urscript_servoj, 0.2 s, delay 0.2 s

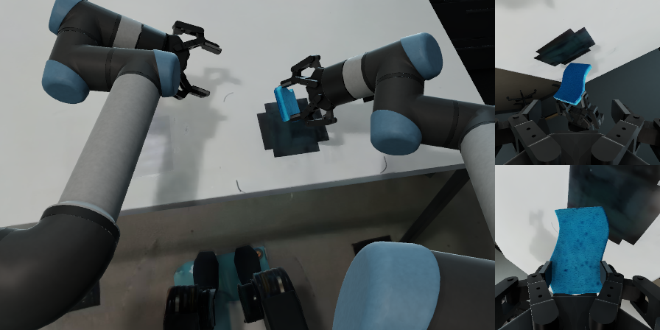R joints -199 -66 92 -123 -44 52, 714 -169 128, 32 64 -69, -82 -17 -54, 55. L joints -193 -42 52 -105 -153 -71, 770 -14 173, -16 -87 -46, 87 -35 36, 85. Camera 136 -9 856, 51 -6 -86, -12 -99 0
servoj([-3.4775, -1.1602, 1.5975, -2.1478, -0.7743, 0.9114]) # right
rq_move(89) # right
servoj([-3.3633, -0.7321, 0.9136, -1.8267, -2.6683, -1.2426]) # left
rq_move(0) # left

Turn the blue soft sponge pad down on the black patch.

servoj([-3.3343, -1.1779, 1.6425, -2.3000, -1.3110, 0.3906]) # right
rq_move(209) # right
servoj([-3.3298, -0.7399, 0.8677, -1.7203, -2.6690, -1.1745]) # left
rq_move(1) # left
